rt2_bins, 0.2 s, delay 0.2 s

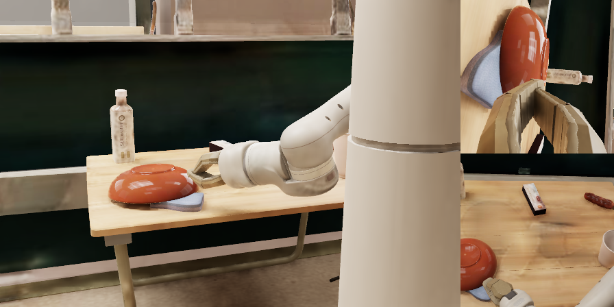R 424 179 78, 81 54 -25, 21 14 97, 32. Camera -490 403 345, 92 -30 -24, -31 -95 0

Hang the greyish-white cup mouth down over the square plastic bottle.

0 128 128 128 128 128 128 198
